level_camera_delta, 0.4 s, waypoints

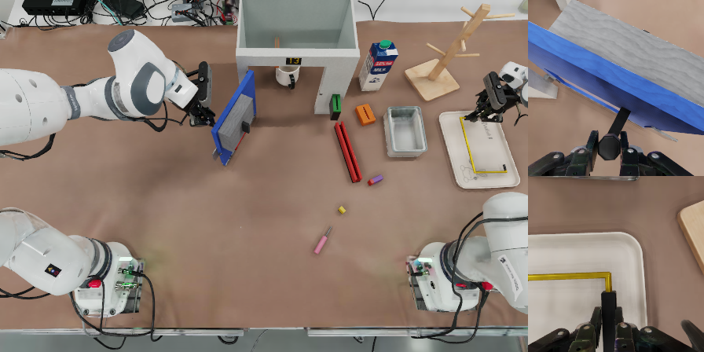R 758 993 605, -23 97 0, -5 -2 100, 16. L -173 833 502, 39 92 1, 5 -1 -100, 23. Camera 1043, -1 94 35, 100 1 0

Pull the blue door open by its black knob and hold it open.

R500500500500500500485 L490500507500498501477
